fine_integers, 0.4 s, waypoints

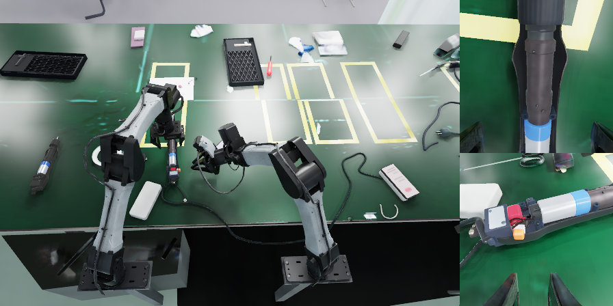R 361 77 56, 1 88 -48, 98 -11 -18, 23. L 447 174 71, -6 -1 -100, 13 -99 0, 75. Camera -170 -12 903, 57 -4 -82, -4 -100 2
36149,7704,5590,-16962,-13669,-8218,2273,44666,17433,7104,31304,2122,-920,7480

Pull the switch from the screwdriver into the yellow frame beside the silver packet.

35042,10345,5535,-15770,-13936,-7932,2216,44709,17420,7102,31297,2121,-884,7364
